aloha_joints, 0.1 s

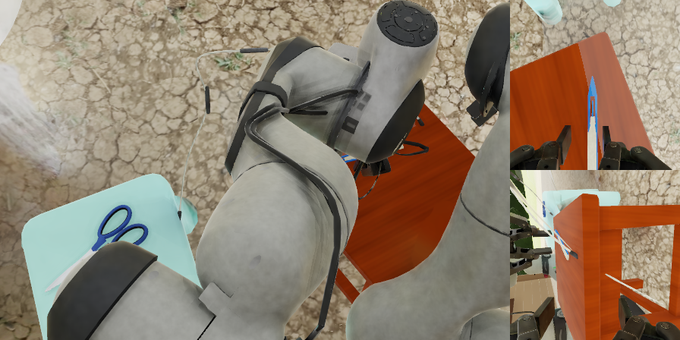R joints -35 37 -18 -98 26 70 -80, 326 -471 343, -27 86 -44, 12 -42 -90, 72. L joints 92 -19 -147 -113 -12 128 -135, 326 -268 362, 1 4 -100, 100 -8 1, 38. Camera -53 36 1432, 35 -13 -93, -35 -94 0
[1.600, -0.337, -2.559, -1.971, -0.205, 2.229, -2.348, 0.43, -0.618, 0.654, -0.318, -1.709, 0.453, 1.215, -1.404, 0.82]

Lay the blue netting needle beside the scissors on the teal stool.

[1.629, -0.367, -2.571, -1.915, -0.253, 2.209, -2.303, 0.43, -0.618, 0.654, -0.318, -1.709, 0.453, 1.215, -1.404, 0.81]
